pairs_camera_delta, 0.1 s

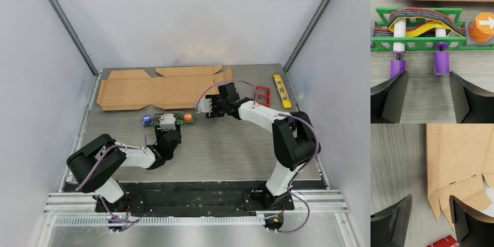R 144 -89 941, -43 -8 90, -6 -99 -12, 54. L -73 39 915, 1 -59 81, 100 -4 -4, 61. Camera 853, -2 -50 -87

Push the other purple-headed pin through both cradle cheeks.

R: position x=+0 y=-10 z=-9 rotation rx=+2.0 ry=-0.4 rz=+0.2 grip=-1 | L: position x=-6 y=+5 z=-6 rotation rx=-1.0 ry=-2.4 rz=-0.3 grip=+1
